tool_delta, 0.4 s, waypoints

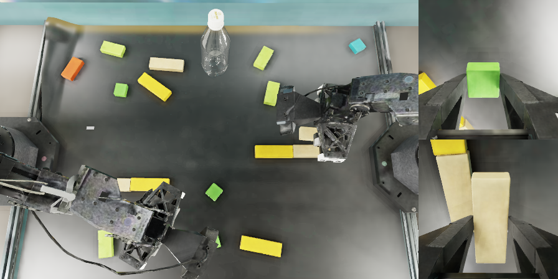R 237 651 195, 1 100 0, 9 0 100, 27. L -108 653 3, -1 100 0, -48 0 -88, 27. Camera 704, -1 96 27, 100 1 0

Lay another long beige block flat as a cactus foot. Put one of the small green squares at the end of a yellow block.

R497395499500500494490 L499446494500502471489
